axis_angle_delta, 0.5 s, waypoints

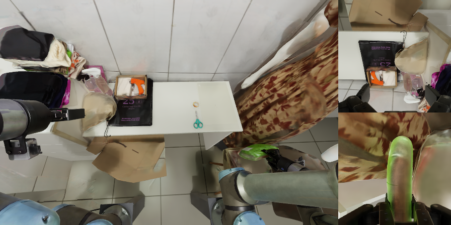R 294 -596 -18, 59 13 -80, -77 -20 -60, 30. L 381 327 443, 50 -1 -87, 0 100 -2, 88. Camera 175 33 850, 44 -5 -90, -5 -100 3

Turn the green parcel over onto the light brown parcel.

right position: 0.1 0.1 -0.5; rotation: 0.52 -0.28 -0.81 1.9; gripper: 0.0
left position: 0.0 0.0 0.0
